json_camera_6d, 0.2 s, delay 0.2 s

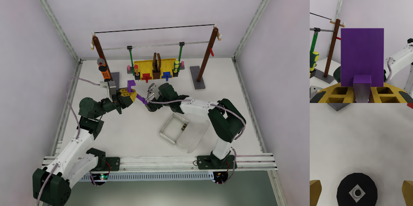R -12 -24 998, -58 -9 81, 64 -67 37, 86. L -90 -41 719, 90 -43 2, 31 63 -71, 12. Camera 950, -1 -50 -87
{"right": {"position": [-0.012, -0.024, 0.998], "rotation": [-0.512, -0.732, -0.450, 0.636, -0.675, 0.374], "gripper": 0.086}, "left": {"position": [-0.090, -0.041, 0.719], "rotation": [-0.291, -0.648, -0.704, 0.312, 0.631, -0.710], "gripper": 0.012}}

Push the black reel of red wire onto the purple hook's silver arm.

{"right": {"position": [-0.008, -0.011, 1.010], "rotation": [-0.534, -0.736, -0.417, 0.636, -0.674, 0.375], "gripper": 0.086}, "left": {"position": [-0.091, -0.044, 0.721], "rotation": [-0.301, -0.642, -0.705, 0.328, 0.625, -0.709], "gripper": 0.000}}
